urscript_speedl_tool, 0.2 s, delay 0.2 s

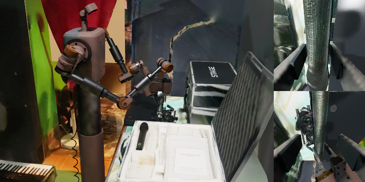R 151 706 1778, 4 94 33, -99 0 13, 58. L 158 760 1874, 43 90 -5, -89 44 12, 37. Camera 883, 0 34 94, 100 0 0

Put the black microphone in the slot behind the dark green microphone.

speedl(in_tool([0.003, -0.003, 0.110, 0.00, 0.00, 0.00]), a=5) # right
rq_move(78) # right
speedl(in_tool([0.000, 0.000, 0.000, 0.00, 0.00, 0.00]), a=5) # left
rq_move(193) # left
